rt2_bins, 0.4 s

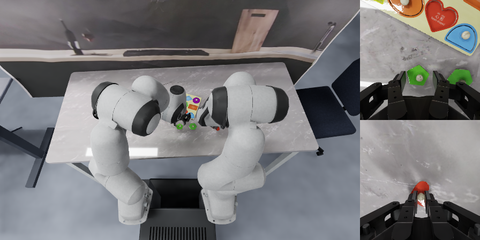R 380 -243 26, 0 0 -100, -77 63 0, 12. L 397 -18 33, -1 -1 -100, 12 -99 1, 45. Camera -198 -43 1121, 49 2 -87, -1 -100 -2

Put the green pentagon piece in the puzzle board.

0 128 128 128 128 128 128 255 128 128 123 128 128 128 119
